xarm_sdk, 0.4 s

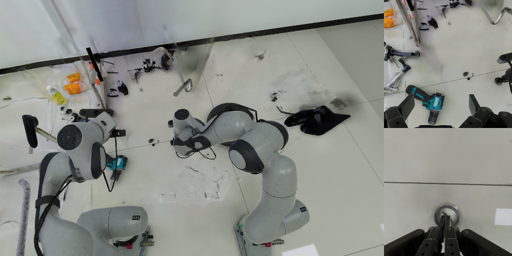R 456 61 23, 0 1 -100, 26 -96 -1, 3. L 353 356 392, 50 -1 -87, 0 -100 1, 87. Camera -99 34 1256, 48 -3 -88, -1 -100 2
right.set_servo_cartesian([455.7, 61.4, 22.5, -179.6, 0.0, 15.3])
right.set_gripper_position(33)
left.set_servo_cartesian([353.2, 355.6, 391.8, 179.5, -29.9, 0.4])
left.set_gripper_position(846)

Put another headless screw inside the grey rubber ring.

right.set_servo_cartesian([456.6, 61.3, 22.2, -179.9, 0.0, 14.9])
right.set_gripper_position(0)
